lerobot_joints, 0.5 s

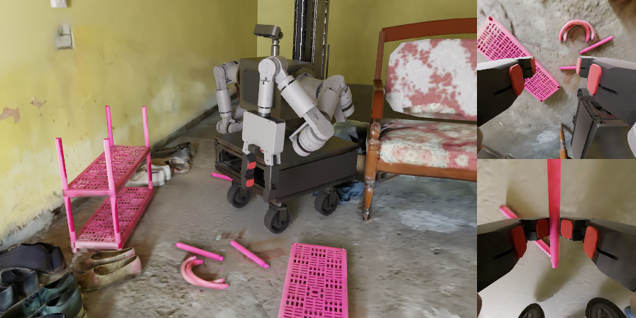R joints -98 94 -95 -108 13 119 -59, -179 -554 69, 7 -11 -99, -94 34 -10, 3. L joints -149 -62 125 -113 -72 131 -66, 394 415 402, 4 -5 -100, -1 -100 5, 106. Camera 1239 1547 1042, -52 -78 -34, -83 56 0
{"right_j1.pos": -97.8, "right_j2.pos": 94.1, "right_j3.pos": -95.5, "right_j4.pos": -108.5, "right_j5.pos": 13.2, "right_j6.pos": 119.1, "right_j7.pos": -59.4, "right_grip.pos": 3, "left_j1.pos": -149.4, "left_j2.pos": -62.2, "left_j3.pos": 124.8, "left_j4.pos": -112.6, "left_j5.pos": -72.5, "left_j6.pos": 131.4, "left_j7.pos": -66.0, "left_grip.pos": 100}

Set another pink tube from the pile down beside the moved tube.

{"right_j1.pos": -103.0, "right_j2.pos": 97.0, "right_j3.pos": -100.7, "right_j4.pos": -107.9, "right_j5.pos": 10.2, "right_j6.pos": 118.8, "right_j7.pos": -56.3, "right_grip.pos": 0, "left_j1.pos": -149.4, "left_j2.pos": -62.2, "left_j3.pos": 124.8, "left_j4.pos": -112.6, "left_j5.pos": -72.5, "left_j6.pos": 131.4, "left_j7.pos": -66.0, "left_grip.pos": 100}
